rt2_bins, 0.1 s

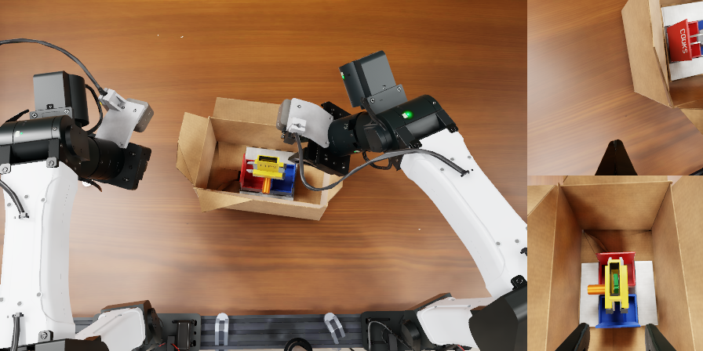R 293 -25 203, 11 62 -77, 98 -19 -1, 35. L 266 233 204, 22 -29 -93, -34 -92 21, 0. Camera 29 37 896, 30 -1 -95, -1 -100 0

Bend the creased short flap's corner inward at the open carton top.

0 123 113 141 129 130 118 157 128 127 126 127 129 127 255
